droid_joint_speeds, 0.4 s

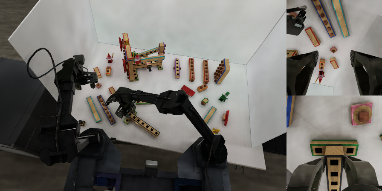R joints 61 46 -17 1 74 3, 209 129 42, -13 -19 -97, 85 -53 -1, 31. L joints 13 -26 36 -2 70 1, 248 344 267, 17 3 -98, -21 98 -1, 55. Camera -197 31 996, 50 3 -87, 7 -100 1

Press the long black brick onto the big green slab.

[0.00, 0.00, -0.01, 0.00, 0.01, 0.00, 1.00, -0.13, 0.08, -0.12, 0.00, 0.03, 0.04, 0.18]
